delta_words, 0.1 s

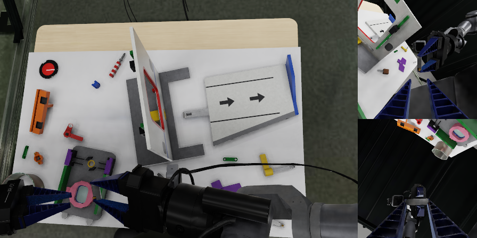R -231 594 -5, -93 28 23, -3 57 -82, 39. L -290 586 -21, 94 29 17, 33 -77 -54, 31. Camera 856, -13 97 21, 99 13 0

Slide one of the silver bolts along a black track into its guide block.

R right 0 tipaway 0 close 39 L right 11 down 3 away 2 tipaway 0 close 2
